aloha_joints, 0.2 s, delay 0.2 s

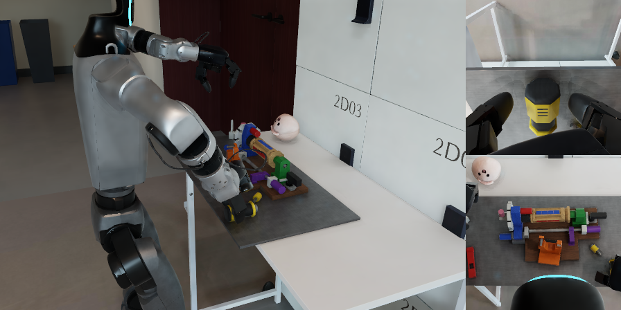R joints -35 -81 86 -10 -65 -1 -42, 210 -166 28, 28 0 -96, 0 100 0, 56, tips -18 50 129, -19 117 126, -50 44 59. L joints -55 87 -60 -32 0 45 -3, 321 213 199, 16 -4 -99, 95 -25 17, 52, tips 13 52 125, 14 113 132, 46 41 54. Camera -90 -920 514, 34 85 -40, 93 -37 1
[-0.952, 1.520, -1.048, -0.550, -0.005, 0.793, -0.052, 0.54, 0.013, 0.052, 0.125, 0.014, 0.113, 0.132, 0.046, 0.041, 0.054, -0.603, -1.408, 1.494, -0.167, -1.130, -0.013, -0.730, 0.59, -0.018, 0.050, 0.129, -0.019, 0.117, 0.126, -0.050, 0.044, 0.059]

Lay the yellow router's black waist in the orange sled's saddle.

[-0.952, 1.520, -1.048, -0.550, -0.005, 0.793, -0.052, 0.59, 0.013, 0.053, 0.125, 0.014, 0.112, 0.132, 0.046, 0.041, 0.054, -0.598, -1.392, 1.501, -0.145, -1.142, -0.009, -0.738, 0.47, -0.017, 0.055, 0.129, -0.019, 0.114, 0.126, -0.050, 0.044, 0.058]
